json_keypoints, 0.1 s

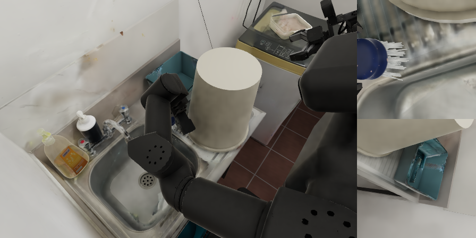R 261 -431 421, 75 32 -58, 40 -92 2, 107. L 529 -29 182, 31 -11 -94, 33 94 0, 58. Camera 142 368 933, 37 -45 -81, -78 -63 -1
{"right": {"points": [170.4, -468.6, 490.3, 235.7, -372.6, 420.1, 286.0, -488.7, 422.2]}, "left": {"points": [490.9, -16.3, 295.5, 541.5, 7.1, 182.3, 515.6, -66.1, 182.2]}}

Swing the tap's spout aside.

{"left": {"points": [483.8, -13.3, 333.5, 534.9, 9.8, 220.4, 508.8, -63.9, 220.6]}}
